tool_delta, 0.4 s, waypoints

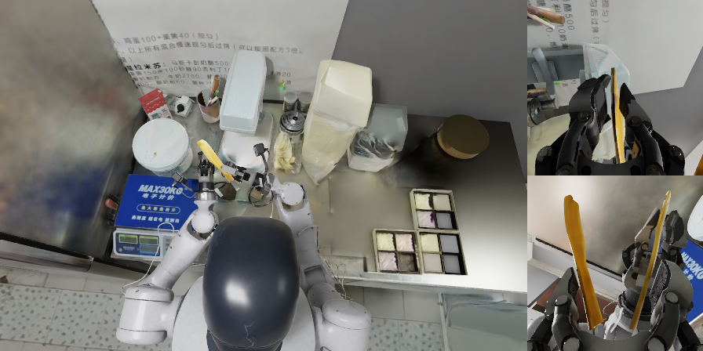R -125 944 409, -93 -24 29, -11 91 39, 88. L -190 975 485, -3 -24 97, -6 -97 -24, 9. Camera 1302, 1 93 37, 100 -1 0

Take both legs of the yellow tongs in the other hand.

R500500499500500500494 L500500500499501500539
